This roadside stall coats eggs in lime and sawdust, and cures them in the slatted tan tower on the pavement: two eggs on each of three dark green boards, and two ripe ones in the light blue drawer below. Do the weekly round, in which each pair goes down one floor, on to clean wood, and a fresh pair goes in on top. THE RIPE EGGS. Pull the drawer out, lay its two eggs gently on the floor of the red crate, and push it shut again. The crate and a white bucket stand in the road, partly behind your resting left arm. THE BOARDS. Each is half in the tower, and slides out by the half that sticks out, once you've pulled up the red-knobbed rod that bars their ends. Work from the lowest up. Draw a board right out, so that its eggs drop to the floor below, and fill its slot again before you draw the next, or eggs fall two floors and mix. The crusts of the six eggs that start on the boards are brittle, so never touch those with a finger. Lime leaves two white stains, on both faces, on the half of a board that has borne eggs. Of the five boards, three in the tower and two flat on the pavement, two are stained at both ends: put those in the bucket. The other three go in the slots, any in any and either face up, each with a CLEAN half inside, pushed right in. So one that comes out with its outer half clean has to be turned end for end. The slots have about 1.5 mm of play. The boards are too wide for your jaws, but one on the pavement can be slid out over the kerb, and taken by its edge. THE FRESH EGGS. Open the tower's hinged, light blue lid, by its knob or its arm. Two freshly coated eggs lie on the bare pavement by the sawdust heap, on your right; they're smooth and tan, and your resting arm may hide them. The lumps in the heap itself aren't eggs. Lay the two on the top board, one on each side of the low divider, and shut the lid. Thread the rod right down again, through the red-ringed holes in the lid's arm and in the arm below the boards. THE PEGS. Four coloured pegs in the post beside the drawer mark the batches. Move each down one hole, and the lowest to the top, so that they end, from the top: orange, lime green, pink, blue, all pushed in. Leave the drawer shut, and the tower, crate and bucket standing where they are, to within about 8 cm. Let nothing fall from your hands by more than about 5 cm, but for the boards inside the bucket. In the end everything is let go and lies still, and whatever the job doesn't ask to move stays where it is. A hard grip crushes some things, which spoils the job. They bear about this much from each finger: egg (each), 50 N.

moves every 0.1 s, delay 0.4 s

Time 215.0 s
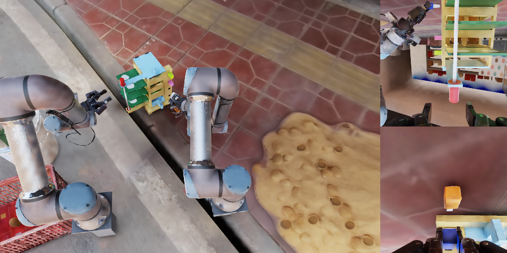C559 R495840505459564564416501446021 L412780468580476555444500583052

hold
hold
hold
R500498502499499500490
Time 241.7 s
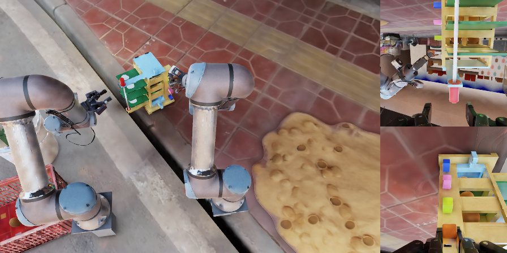C559 R494788506458564564416500445021 L412780468580476555444500583052

R491500514
R493500510
R496500506
R498500503
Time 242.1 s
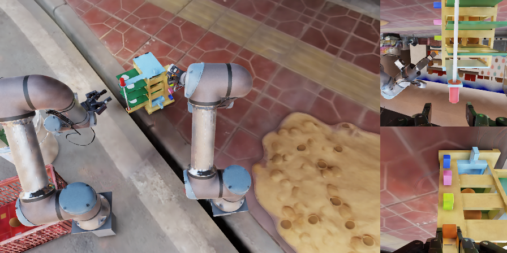C559 R492788510458564564416500445021 L412780468580476555444500583052

hold
hold
hold
hold
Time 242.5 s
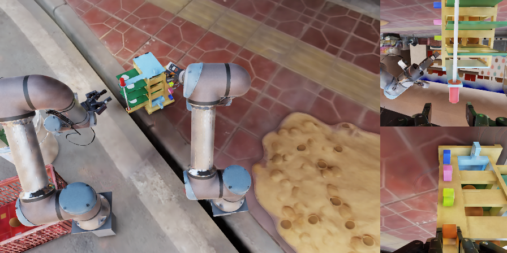C559 R490788512458564564416500445021 L412780468580476555444500583052

R500500500500500500514
R500500500500500500514
R508500488500500500514
R516500476500500500514
R527492459500500500512
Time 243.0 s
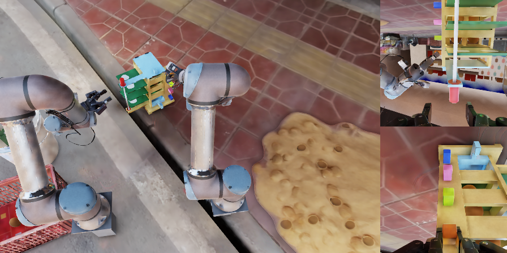C559 R490788512458564564416500445021 L412780468580476555444500583052

R536482447
R542468437
R546458431
R540458438500500500540
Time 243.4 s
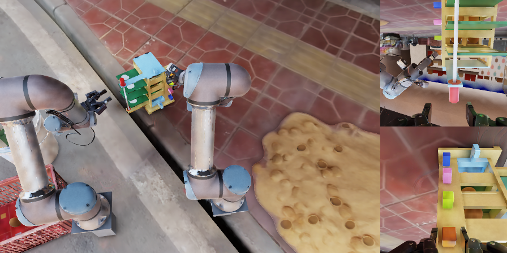C559 R491789510458564564416500445035 L412780468580476555444500583052

R534463447500500500540
R523474464500500500540
R514484477500500500540
R507491488500500500540
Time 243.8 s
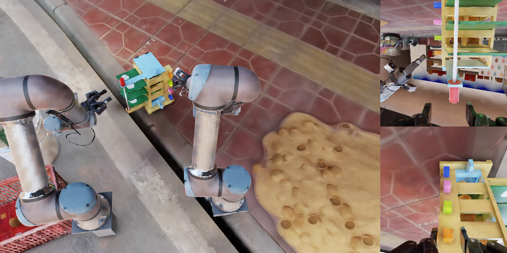C559 R501782496458564564416500445034 L412780468580476555444500583052

R503495494500500500527
R502497497500500500513
R501498498501500500514
R501499499501500500506
